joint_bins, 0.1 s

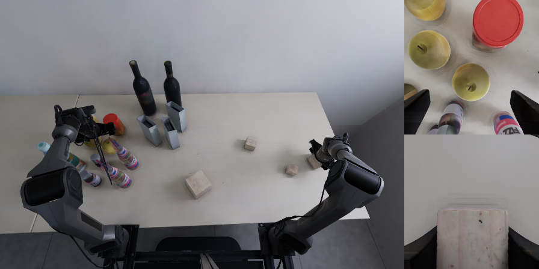R joints -33 115 -66 -23 32 54, 320 -565 36, 12 -32 -94, -93 -36 0, 60. L joints 17 106 -79 0 55 1, 389 421 140, 23 7 -97, 27 -96 0, 99. Camera -3 9 861, 48 -3 -88, -1 -100 2

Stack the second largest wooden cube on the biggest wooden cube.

129 123 127 131 133 125 50 128 128 128 128 128 128 255
